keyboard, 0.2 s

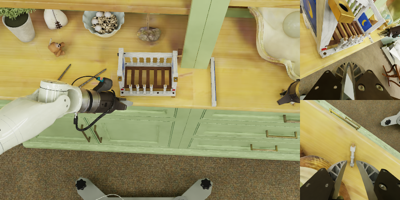R 503 1031 471, 8 94 34, -87 23 -44, 23. L -70 991 420, 69 67 26, 70 -54 -46, 0. Camera 1048, 0 92 40, 100 0 0

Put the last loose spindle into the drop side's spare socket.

R> f2 w1 x1
